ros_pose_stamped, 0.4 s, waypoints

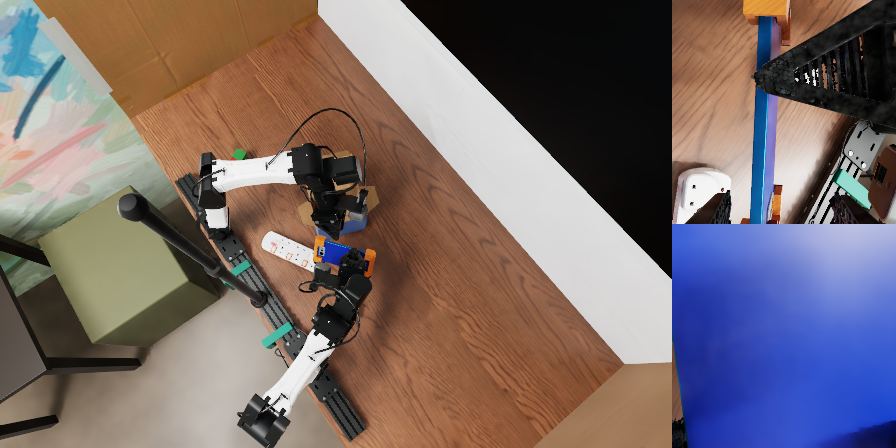R 255 -99 201, 59 58 -56, 40 39 83, 75. L 260 -21 280, -11 -61 -78, -71 -50 49, 35. Camera 56 -272 1349, 19 24 -95, 81 -59 1
right_pose: {position: {x: 0.2549, y: -0.0994, z: 0.2012}, orientation: {x: 0.343, y: 0.813, z: 0.435, w: 0.180}}
right_gripper: {position: 0.0755}
left_pose: {position: {x: 0.2602, y: -0.0206, z: 0.2802}, orientation: {x: 0.863, y: -0.385, z: 0.076, w: 0.319}}
left_gripper: {position: 0.0346}

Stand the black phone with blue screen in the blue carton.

right_pose: {position: {x: 0.2524, y: -0.0955, z: 0.2181}, orientation: {x: 0.325, y: 0.805, z: 0.459, w: 0.189}}
right_gripper: {position: 0.0346}
left_pose: {position: {x: 0.2601, y: -0.0206, z: 0.2802}, orientation: {x: 0.862, y: -0.386, z: 0.077, w: 0.319}}
left_gripper: {position: 0.0342}
